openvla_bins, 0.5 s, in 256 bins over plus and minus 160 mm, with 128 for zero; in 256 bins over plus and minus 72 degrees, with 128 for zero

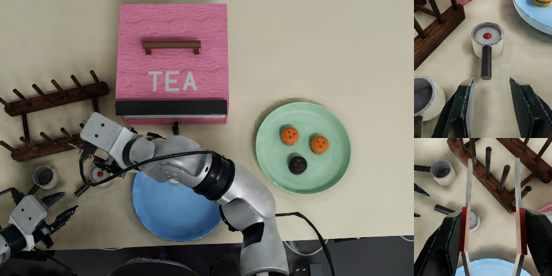R -182 15 824, -63 -12 77, 46 -86 24, 50. L -266 123 881, 60 -40 69, 69 70 -19, 30. Camera 930, 0 -27 -96

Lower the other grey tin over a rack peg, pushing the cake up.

128 128 128 128 128 128 139 139 117 143 125 125 128 90
